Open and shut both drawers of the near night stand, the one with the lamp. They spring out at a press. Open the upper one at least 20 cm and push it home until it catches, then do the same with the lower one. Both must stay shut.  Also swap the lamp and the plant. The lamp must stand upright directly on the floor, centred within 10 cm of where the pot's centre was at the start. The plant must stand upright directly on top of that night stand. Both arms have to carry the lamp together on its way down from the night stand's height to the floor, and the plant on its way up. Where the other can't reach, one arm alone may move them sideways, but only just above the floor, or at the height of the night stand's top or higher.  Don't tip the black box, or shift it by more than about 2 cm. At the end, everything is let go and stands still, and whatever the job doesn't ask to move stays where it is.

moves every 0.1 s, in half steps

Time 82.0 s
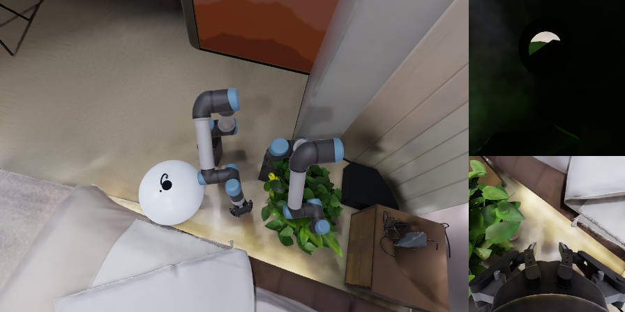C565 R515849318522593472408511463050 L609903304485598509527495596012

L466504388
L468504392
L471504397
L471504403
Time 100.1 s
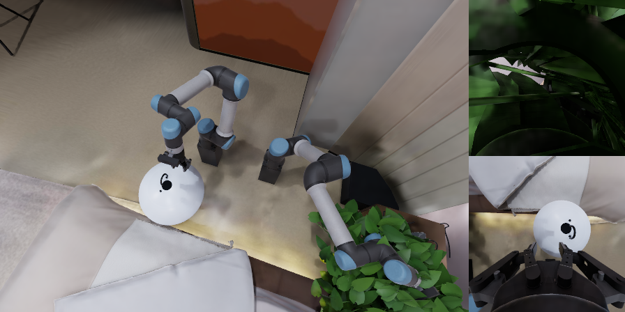C565 R428772362492597479405499533050 L703781233577562485438567460011

R277526640500548502500 L525540485494500500490
R279534644500548504500 L524532501492500502490
R285546649498550504500 L535518518488500509490
R290554653498550504500 L548510532487498513490
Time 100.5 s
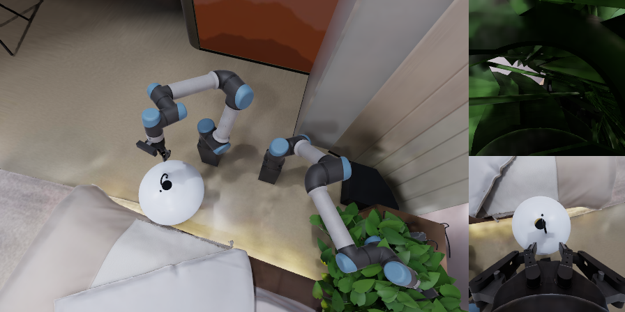C565 R405775376488597481412498548050 L705787231576562484437566459011

R296564659498550506500 L558498543483498519490
R302574663498548506500 L567500549483498523490
R308584666496548506500 L569502552483500525490
R312590668496548508500 L571504554483500527490
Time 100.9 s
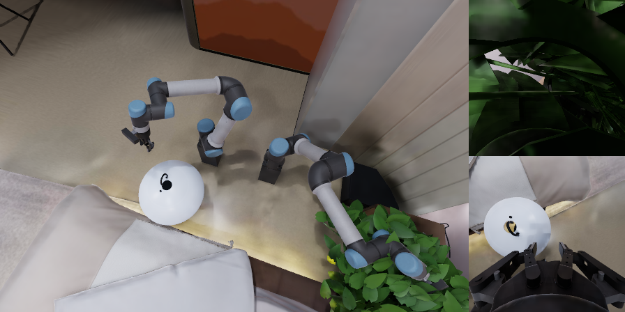C565 R378784397481597484425496567050 L713787237571567479432557453011

R317596670496548508500 L571508554483500527490
R321600672496548508500 L571510554481500527490
R321602674496548508500 L571512554481500527490
R323604673496546508500 L571516552481500527490
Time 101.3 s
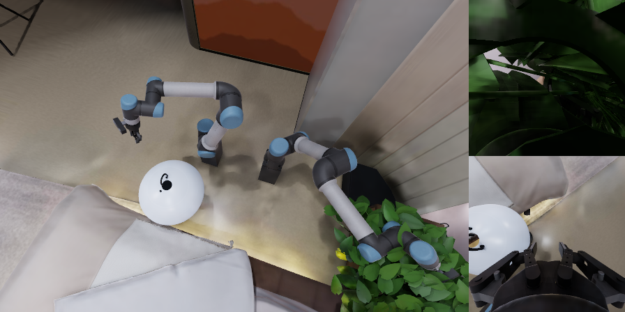C565 R356795416474596487440495580050 L722788243563573474427546450011

R323604673496546508500 L569518552481500527490
R323604673496546508500 L569520550483500527490
R323606673496548508500 L569524550483500527490
R323606673497548510500 L569526550483500527490
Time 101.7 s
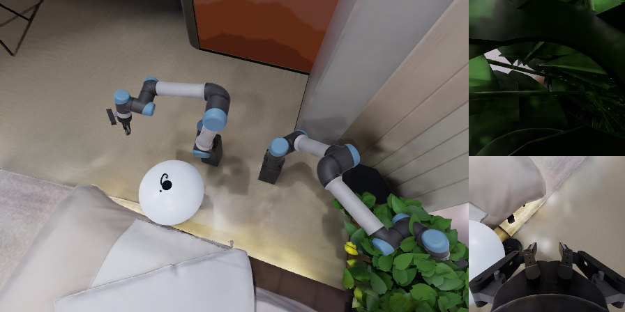C565 R335807437469594491456494590050 L730790249555577468422534447011

R323606675495548510500 L569530550481500527490
R323606675495548510500 L567532549481498527490
R323606675494548508500 L567534549481498527490
R323606675494548508500 L565536547481498527490
